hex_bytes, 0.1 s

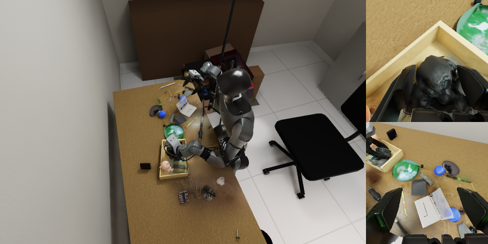R 42 884 919, -67 57 -47, -56 3 83, 82. L -58 1045 601, -49 71 49, 70 -1 71, 60. Camera 1079, 1 80 60, 100 -1 0

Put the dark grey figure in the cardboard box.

79D8407D67D77A78480008037FF7F97F68058071A5
